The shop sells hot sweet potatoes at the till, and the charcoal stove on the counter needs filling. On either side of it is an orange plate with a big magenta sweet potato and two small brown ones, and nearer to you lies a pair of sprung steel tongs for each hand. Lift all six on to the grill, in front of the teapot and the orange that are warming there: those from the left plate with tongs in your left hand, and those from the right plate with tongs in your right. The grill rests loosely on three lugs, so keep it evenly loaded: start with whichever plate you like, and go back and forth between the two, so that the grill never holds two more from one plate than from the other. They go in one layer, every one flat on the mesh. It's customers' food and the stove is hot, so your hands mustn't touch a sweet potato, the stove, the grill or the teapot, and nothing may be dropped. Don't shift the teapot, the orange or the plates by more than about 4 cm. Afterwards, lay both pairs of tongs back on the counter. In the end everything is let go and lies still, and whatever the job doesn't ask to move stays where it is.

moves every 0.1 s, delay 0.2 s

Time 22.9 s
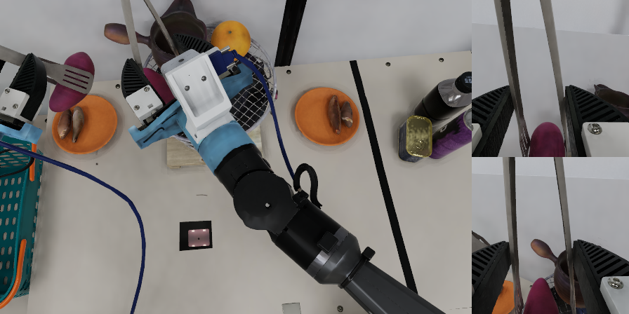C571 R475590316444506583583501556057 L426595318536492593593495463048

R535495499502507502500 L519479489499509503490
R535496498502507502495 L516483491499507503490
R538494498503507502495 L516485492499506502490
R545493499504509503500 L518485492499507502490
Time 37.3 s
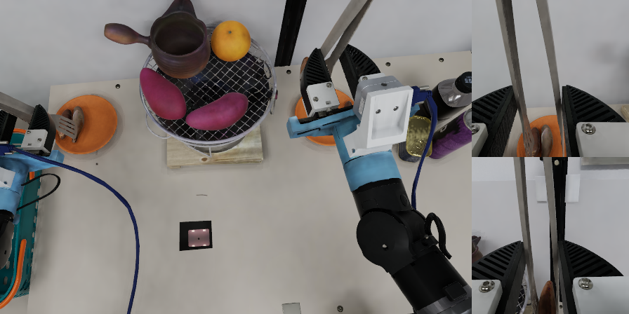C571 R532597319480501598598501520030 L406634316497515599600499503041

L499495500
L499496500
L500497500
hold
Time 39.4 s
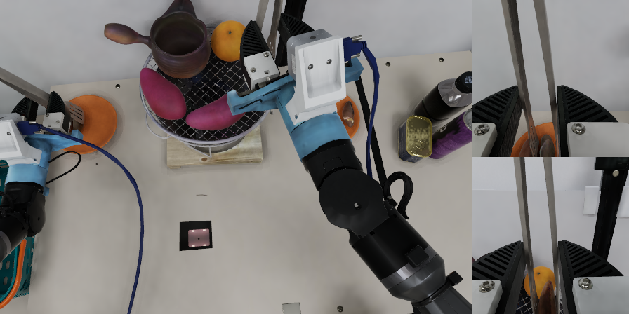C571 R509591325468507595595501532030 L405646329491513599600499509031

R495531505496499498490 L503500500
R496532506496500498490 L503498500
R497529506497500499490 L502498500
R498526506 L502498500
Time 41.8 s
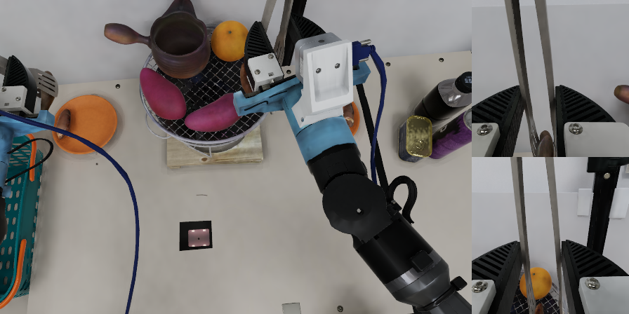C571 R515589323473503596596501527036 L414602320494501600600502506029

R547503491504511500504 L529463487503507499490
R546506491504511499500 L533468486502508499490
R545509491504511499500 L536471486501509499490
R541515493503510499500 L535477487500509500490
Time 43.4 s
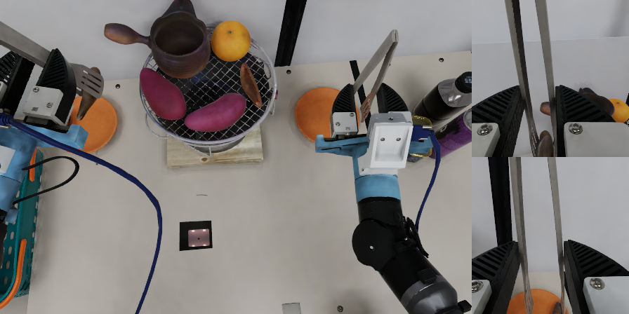C571 R553621318505508600599489496041 L441587311516502599599500484029

R507519500498501499500 L500495499
R506516500498501499500 L500498499
R505511500
R505509500
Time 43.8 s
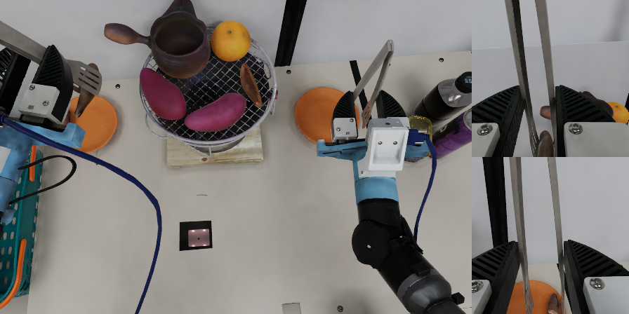C571 R555627319506511599599488496041 L441584311516500599599500484029

R505508500499501500500
R505509500
R505510500499501499500
R505510499
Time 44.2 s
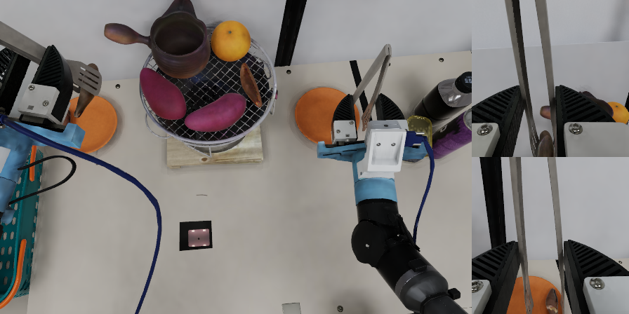C571 R556630319506512599599488495041 L441585311516500599599500484029

R504507499
R503504499
R502502500
R502501500
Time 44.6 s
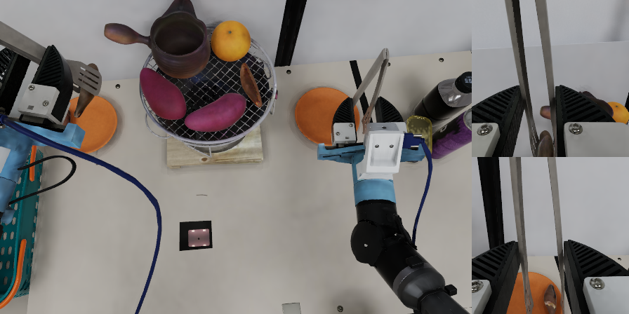C571 R557632319507512599599487495041 L441585311516500599599500484029

R502501499
R502501499
hold
hold
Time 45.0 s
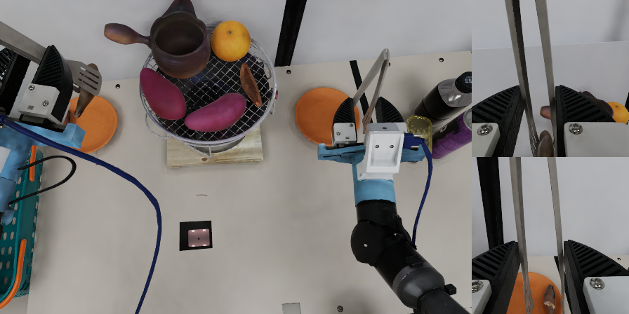C571 R557632319507512599599487495041 L441585311516500599599500484029

hold
hold
R502503511 L512500501500502499490
R503505521 L523500503500505499490
R504507529500501501492 L535499504500507500490
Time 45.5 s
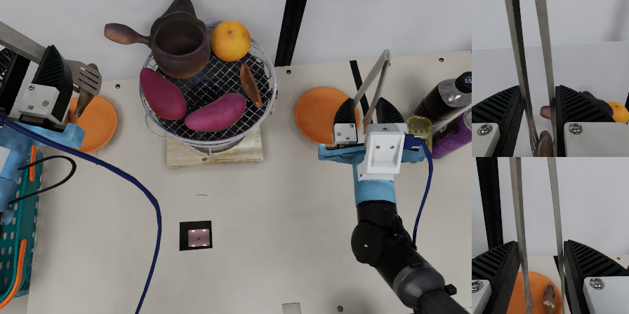C571 R558633319507513599599486495041 L442584311517500599599500483029

R503505532501501501492 L541501507499509500490
R503503529502501501495 L538504507499508500490
R502505521 L539505508499508499490
R502507514 L541506508499508499490
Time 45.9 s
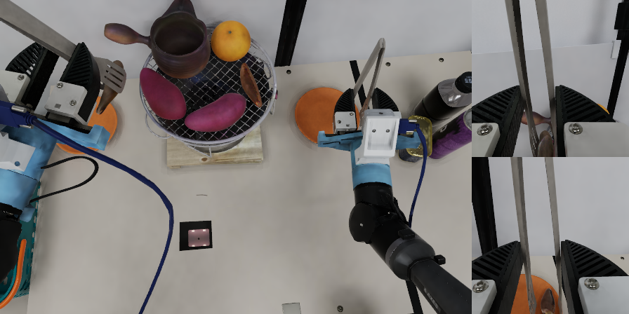C571 R559638328508514599599487494035 L454583311526500596596501474029

R502508509 L540504508499507500490
R502508506 L540502509500507500490
R502508504 L541501511500506499490
R501507503 L537502512500506499490
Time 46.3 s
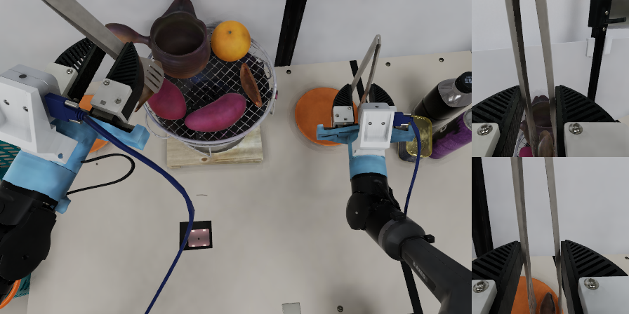C571 R560642331509514599599487493035 L468584313536501593593501464029

R501509501 L536502517501504499490
R501510500 L535501522501503499490
R502510500 L530501522501502499490
R502505500 L527505525
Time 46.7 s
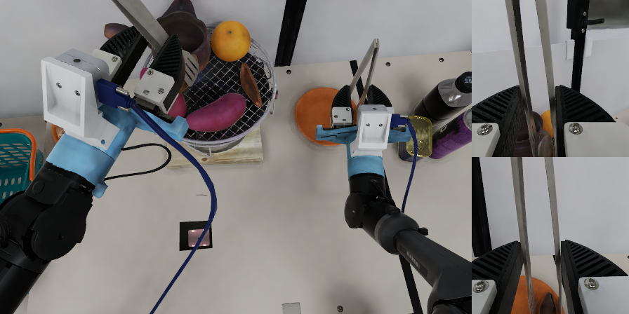C571 R560645332508513599599487493035 L481584317542500591591501458029

L527509529500501499490
L519508522
L512516516498500500490
R500500500 L507521511497500501490
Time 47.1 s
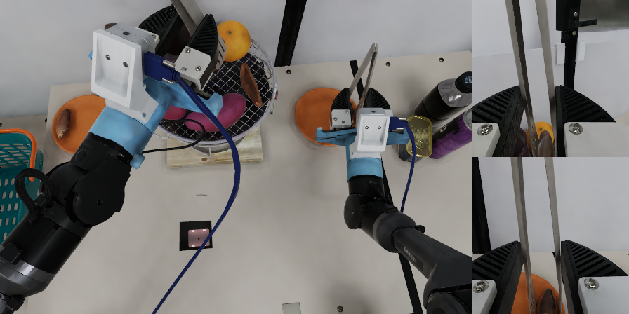C571 R561646332508513599599487493035 L490585325544499590590500456029

L504524510496500501490
L503526509496500502490
R500500500500500500477 L503528508495499502490
R500500500499500500477 L502531508495499503490
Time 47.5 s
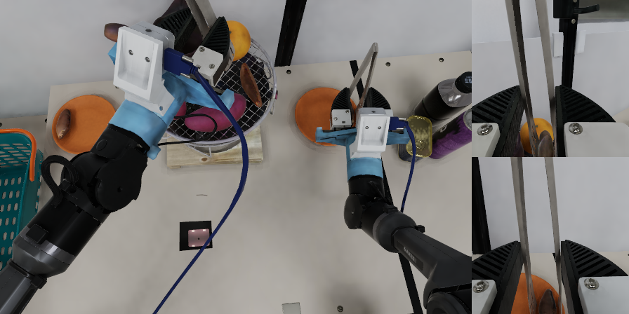C571 R561646332508512599599487493035 L492591327544503590590500456029

R500500500499500500483 L501534508494499503490
R500500500500500500483 L502535508494499502490
R498490500500500500483 L502533507495499502490
R497479500 L501530506495500502490
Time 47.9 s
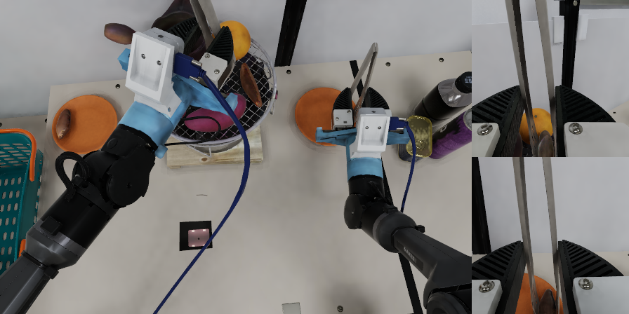C571 R561646332508512599599487493030 L493598329544508590590500456029

R495466498501500499490 L501522505496500501490
R493454497503500499490 L500514503
R493456497504500499490 L498510503
R492456495505499499490 L498509502
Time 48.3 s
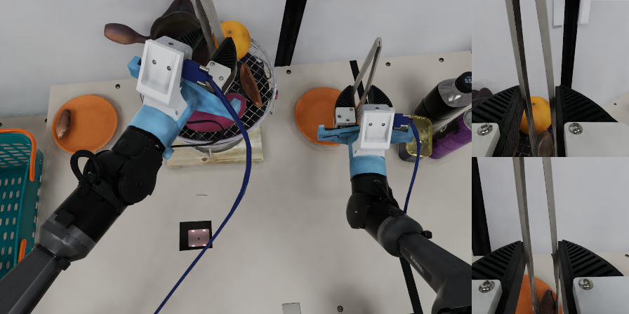C571 R561640331509513599599487493030 L494604330544511589590500456029

R491455494505499499490 L498509502
R490453492506499499490 L498509502
R489450491506499500490 L498509502499499501514
R489449491506498500490 L499507502499499501505
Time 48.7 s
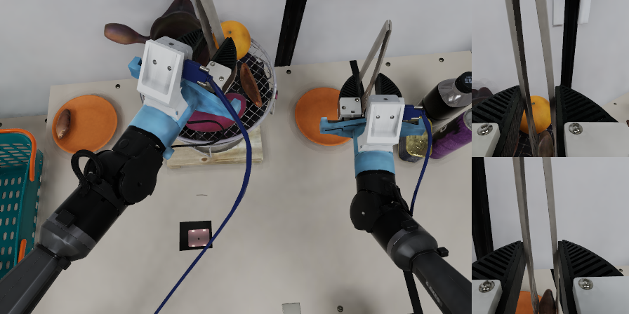C571 R558625329509508599599486492030 L494604330544512589590500456030

R488450491506497500490 L499504501
R483453489506495500490 L499501501500500500495
R477455488505494501490
R474457488505493501490
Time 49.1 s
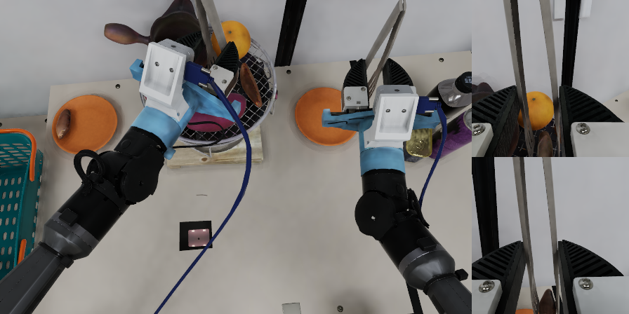C571 R555613327507503600599487494030 L494606330543513589590500456035

R469462487503491501490 L499492498502500500500
R465466486502490501490 L498483497503500499500
R462469486501489500490 L497477495504500499500
R461476487501488500490 L496464492506500497500
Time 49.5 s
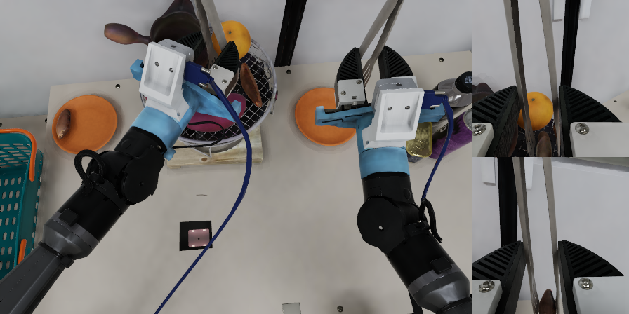C571 R546602323498500600599488502030 L494606330544512589590500456035

R461480487500488499490 L495451490508500496500
R466484489500489499490 L495449490508500495500
R472487491500491499490 L491448488509500495500
R477489492500493500490 L488450485508500496500
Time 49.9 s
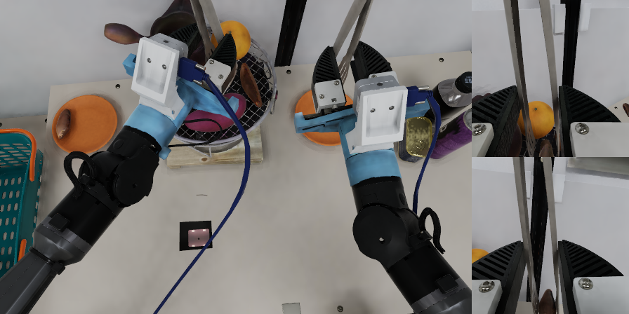C571 R535598320487501599598487513030 L492596329543506590590500457035

R482489493500494500490 L488456486507500496500
R488489495501496500490 L478468484506498498500
R492490496501497500490 L468480482505496498500
R495489496 L461489480503494499500
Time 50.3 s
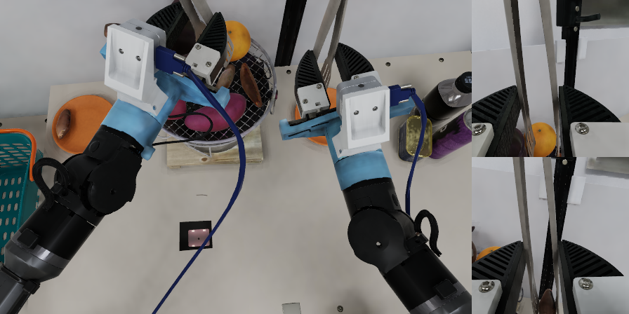C571 R530597319481503598597487519030 L488584325542498591591500458035

R495490496 L469493485503495499500
R496490496 L468493486503495500500
R496489497502498501490 L464493485504494499500
R496491497 L459493482504494499500
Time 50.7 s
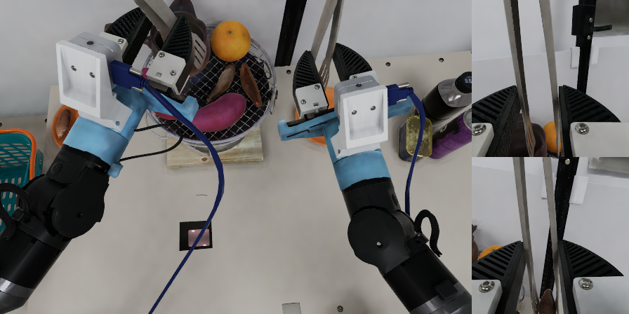C571 R529597319481503598597487519030 L477583320537495593593500463035

R497494498 L469492486504495499500
R498498499 L468492488504495499500
L464494490505493499500
L459496489505493499500
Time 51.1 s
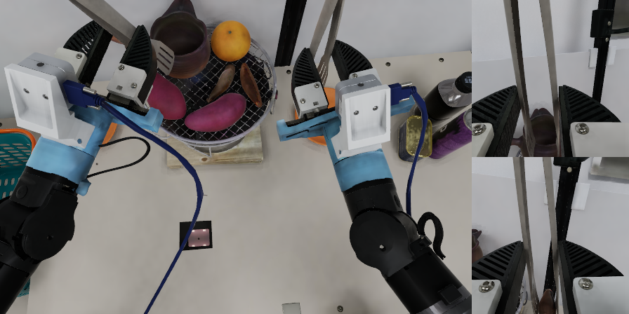C571 R528595318480501598597487520030 L464582316529492595596501471035

L468495491504494499500
L468494492504494499504
L464494492505493500500
L458496492505492500500
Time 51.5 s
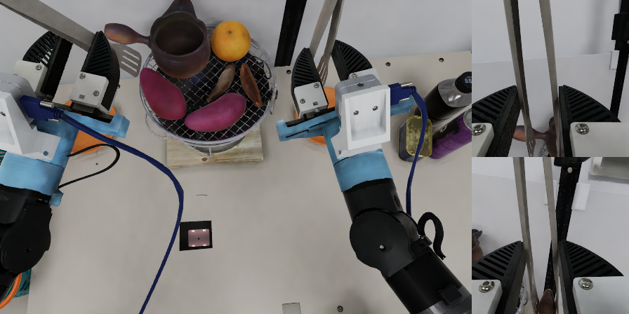C571 R528595318480501598597487520030 L453583314522489597598501478036

L468495493504494500500
L469496493504495500500
L465497492504494500500
L460499492504493500500
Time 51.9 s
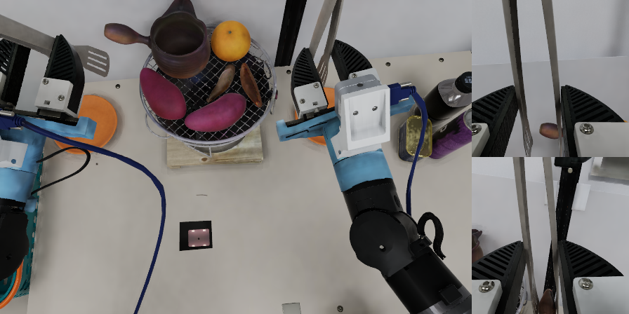C571 R528595318479501598597487520030 L441583313514486598599502486039

L469498493503494500500
L471503494502495500500
L469509495501494500500
L464513495500494500500
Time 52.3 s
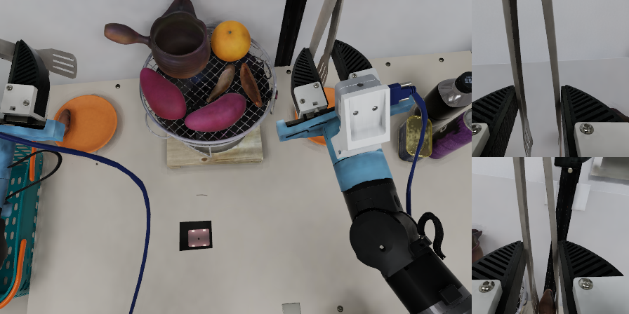C571 R528595318479501598597487520030 L428584312506484598600502495039

L473509496500495500500
L476514497498497499500
L478521499497497499500
L474528500496497499500
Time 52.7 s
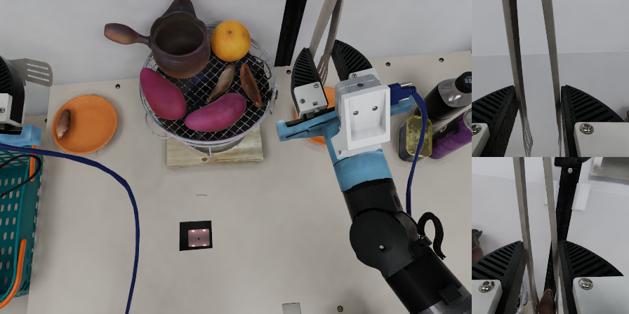C571 R528595318479501598597487520030 L418589311499485599600502502039

L481524501496498499500
L484528503495499498500
L485533504494500497500
L484539505493501497500
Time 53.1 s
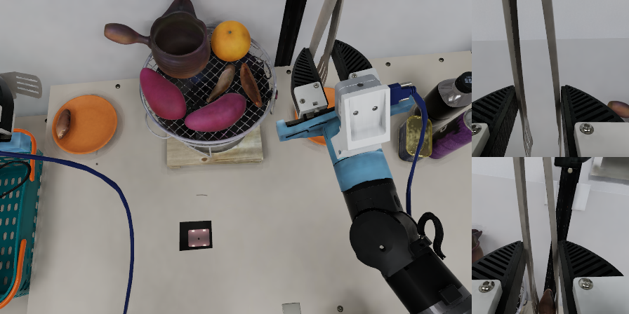C571 R528595318479501598597487520030 L410597311495489599600501505039

L487532504494501497500
L488533504493501496500
L487534504493501496500
L485538504492501495500
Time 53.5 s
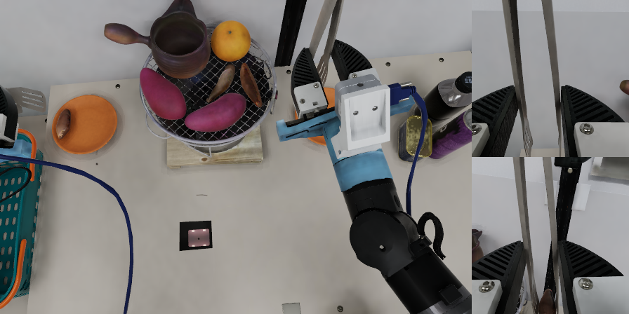C571 R528595318479501598597487520030 L405608312495496600600499505039

L489532503494501495500
L491529503494501495500
L491525503495501495500
L491524503495501495500
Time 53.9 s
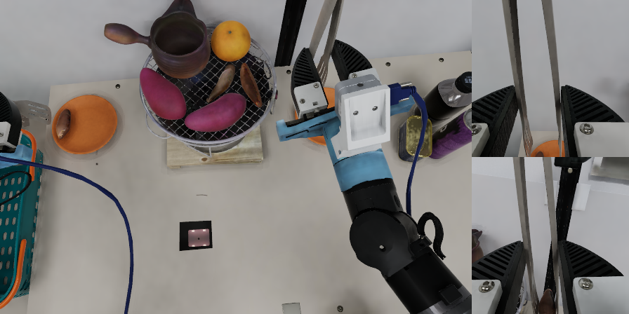C571 R528595318479501598597487520030 L400619313495504600600494505039

L492522502496501496500
L494519502496501496500
L497514501497501497500
L498511501498501498500
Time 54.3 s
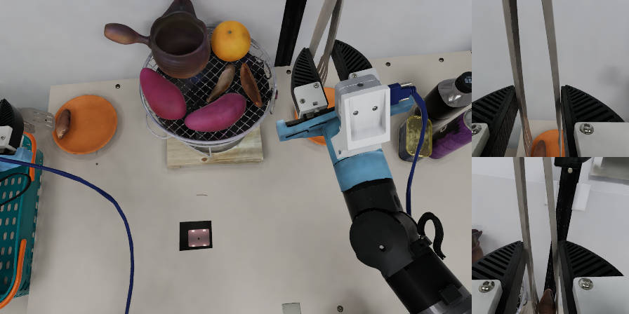C571 R528595318479501598597487520030 L397626314496509600599490505039

L497510501498501498500
L497511501498501498500
L497511501498501497500
L497511501498501497500
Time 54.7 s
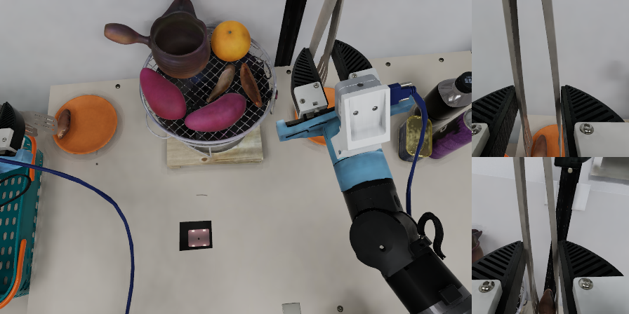C571 R528595318479501598597487520030 L396628314496511599599489505039

L498509501498500498500
L499506501
L500503500
L499503500
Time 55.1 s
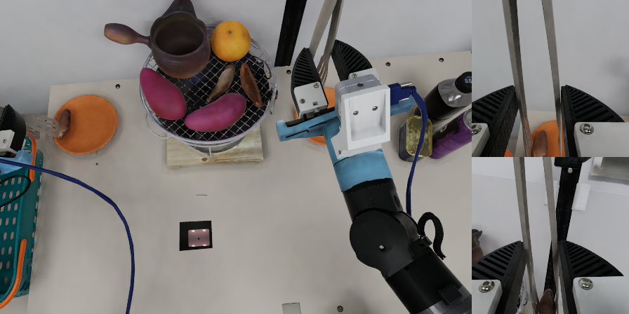C571 R528595318479501598597487520030 L396631314497512599599487505039

L500503500
L500503500
L500503500
L499503500
L499503500
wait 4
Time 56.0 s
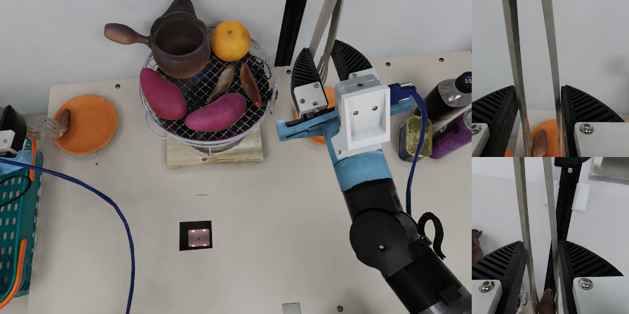C571 R528595318479501598597487520030 L395631314497513599599487505039

R492499506500498500490 L504502504500500503500
R484499513499496500490 L508504509500500506500
R473498521498493500490 L511506514500500511500
R466500526497492499490 L513505518501500514500
R472501521498493499490 L509501515502500512500
R472502521498493499490 L509499517502499512494
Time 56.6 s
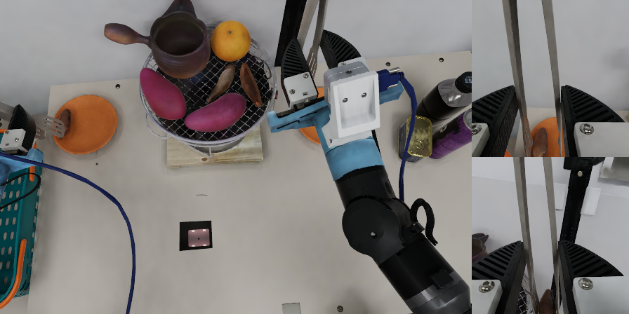C571 R520594324473502596595487527030 L399636318496514599600497504040

R469501523498493499490 L510499518502499513494
R474500520498494500490 L509497516503499511495
R479509517497496499490 L506504513502499509500
R483516515496497499490 L504509512502499507500
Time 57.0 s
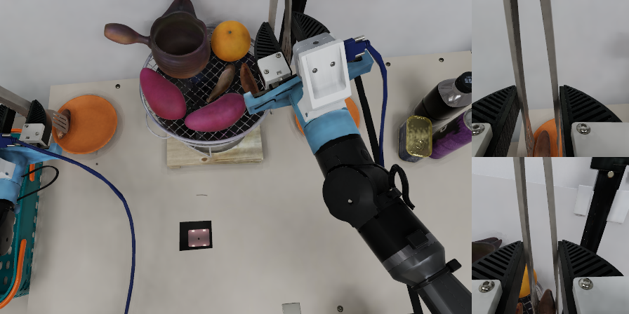C571 R513594330467504594593487533030 L402638322495515599600508504036

R487521513495498498490 L502510509503499505500
R491524510495499498490 L500509507503500504500
R494522507496500499490 L498507504504500502500
R496519505496501499490 L498508502503500501500
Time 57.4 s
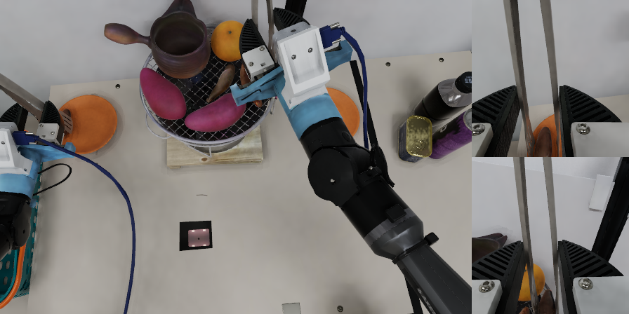C571 R509600334465509593592487536030 L403645324493516599599513505036

R498513503 L498503501503499501500
R499508502 L498499501
R500505502 L498498500
R500504502 L498498500
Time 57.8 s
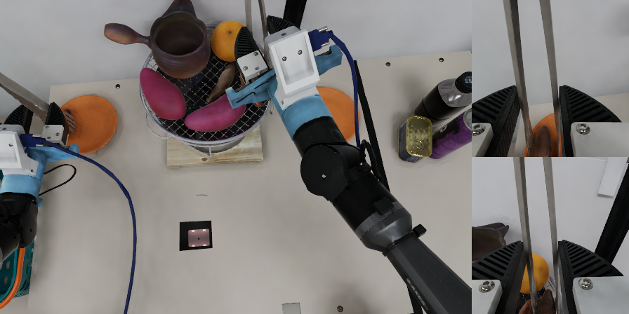C571 R507604335465512593592487536030 L403647325493513599599513505036

R501504502500500500514 L499498500
R501503502500500500505 L499498500
R501503502 L499499500501500501476
R501503501 L500499500501500501476
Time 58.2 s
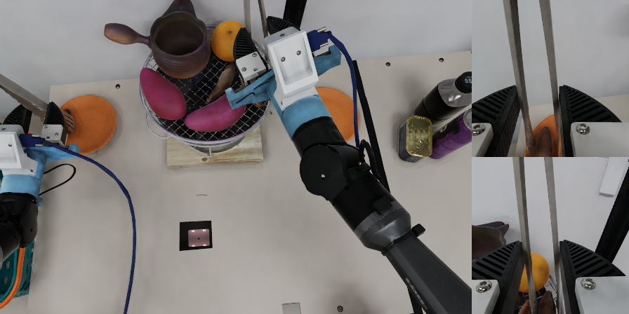C571 R507604335465512593592487537039 L403647325493513599599513505036

R500490497502500501500 L500499500501500500481
R500477493505499502500 L500499500500500500482
R510472484504499502500 L501490500500500500482
R521468475503499503500 L503481499
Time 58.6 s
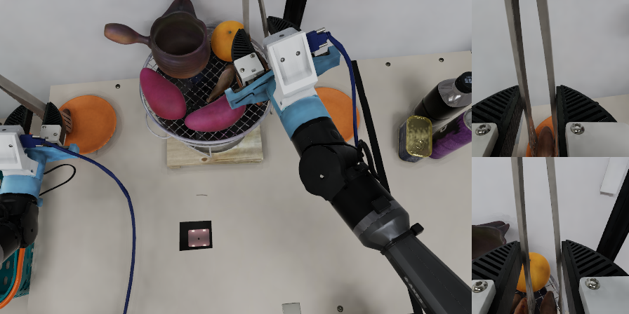C571 R507604335465512593592487537036 L403647325493513599599514506030

R522472473501498503500 L503478500
R528484473496499502504 L506467499502502499490
R532495472493499501500 L508459499504503498490
R535501470491499500500 L509453498505504498490
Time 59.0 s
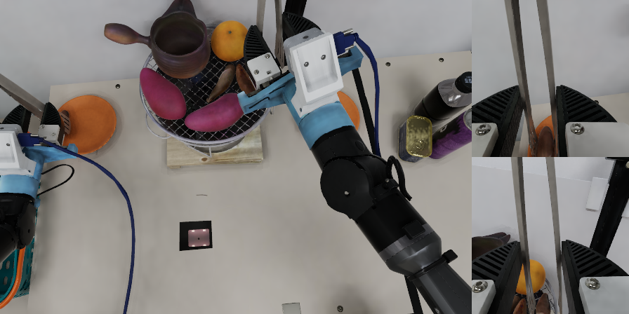C571 R513595328464508593592490537038 L403644324492515599599514506030

R526502477493499500500 L508461498505504499490
R527502478493500500500 L508460496505504499490
R531504478492501500500 L509457495505505499490
R536505475491502501500 L509451493506505499490
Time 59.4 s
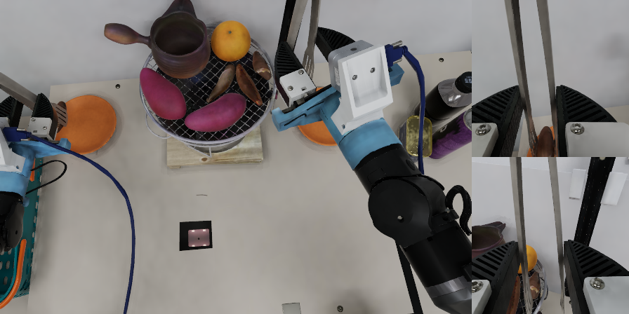C571 R523595320464516592592492538041 L406634323496512599599512502030

R527503480493501501500 L507457495505504500490
R525505483493502501500 L508456494505504500490
R527508486492503501500 L508454492505504501490
R532510486490504501500 L508450490506504501490
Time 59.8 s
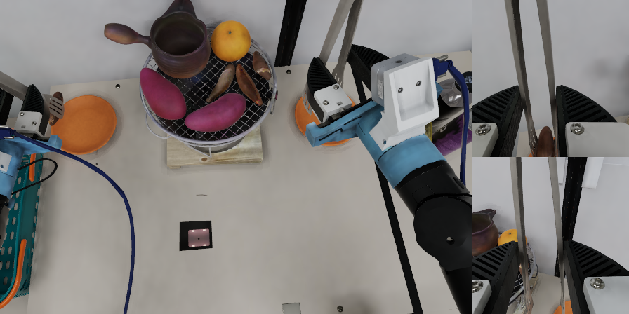C571 R534596315467523591594496535041 L409622321501508600599510498030

R523507489493503501500 L506459493505503501490
R515505491495502501505 L508459493505503501490
R511503493496501501505 L511458491504503501490
R513503493495501501500 L514452489505503502490
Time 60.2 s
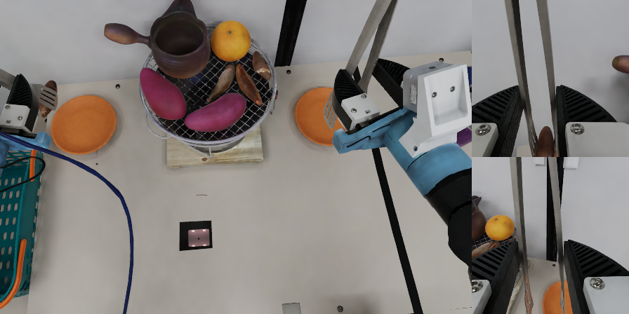C571 R543600312471531591595499531045 L412610319506503600599511494030

R509501494497501501500 L510461491504502502490
R503497495 L517463491504504502490
R500494496 L523464490503505501490
R499494496 L529461488503506502490
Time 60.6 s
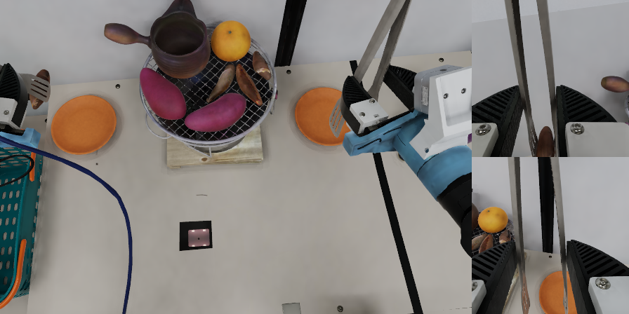C571 R546602312472534590596500529046 L414601317508500600599513492030

R499494496 L521467490503504501490
R499494496 L525472490502504501490
R500495496 L530476490501505501490
R500497498 L535476489500506501490
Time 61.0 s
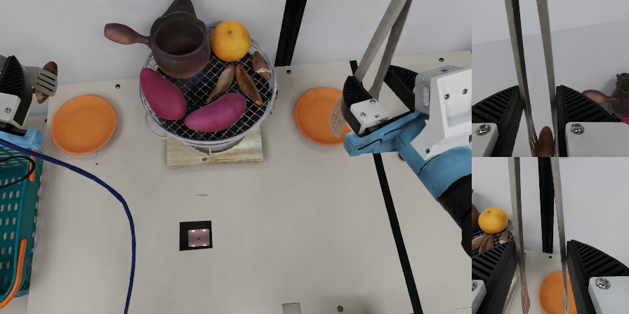C571 R546601311472534590596500529046 L423593314515499599598514485030

R500498499 L526478491501505501490
L522481491501504500490
L519485492501503500490
L519486493500503500490
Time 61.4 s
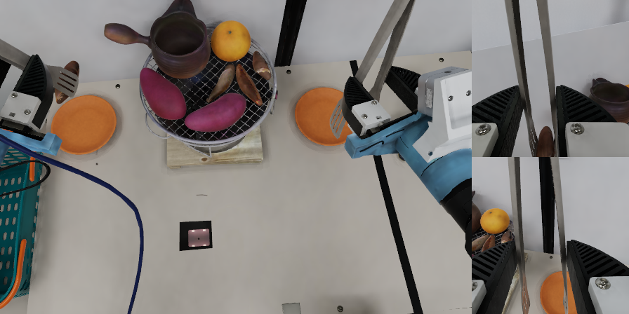C571 R546601310472533590596500530046 L434589312523500597596514477030

L517486493
L513485494501501500490
L507486495
L505486496502500500490
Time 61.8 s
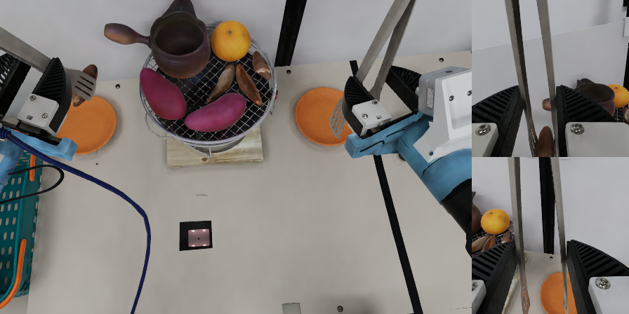C571 R546600310472533590596501530046 L441589310528502596595514472030

L504487496
L505486495502500500490
L505486495
L505486495502500500490
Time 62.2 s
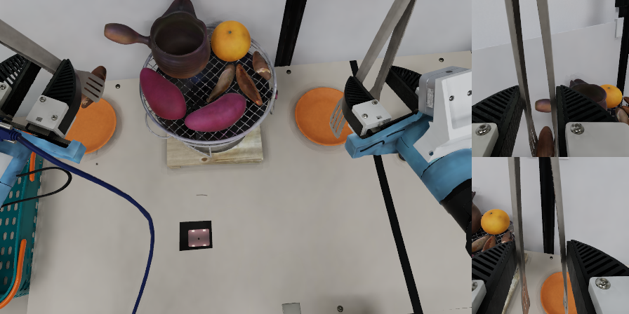C571 R546600310472533590596501530046 L444589310530503595595514470030

L502486496
L499486497
L497486497
L496487498
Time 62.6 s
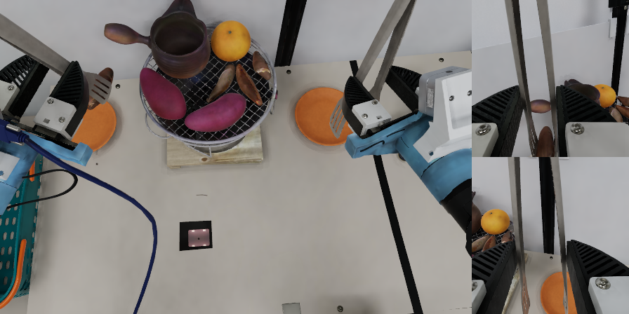C571 R546600310472533590596501530046 L446589309531504595594514469030

L496487498
L496487498502498500490
L497489498
L498493498
